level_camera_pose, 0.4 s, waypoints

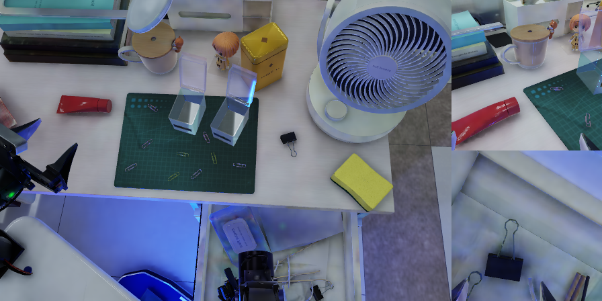R -15 863 -55, -22 96 -14, -39 4 92, 49. L -344 620 257, 51 24 83, 85 2 -53, 88. Camera 735, -4 94 34, 100 5 0
R496716236478596486461504592049 L414655314551524583585502447088

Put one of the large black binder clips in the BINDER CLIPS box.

R496718236477596486460504591050
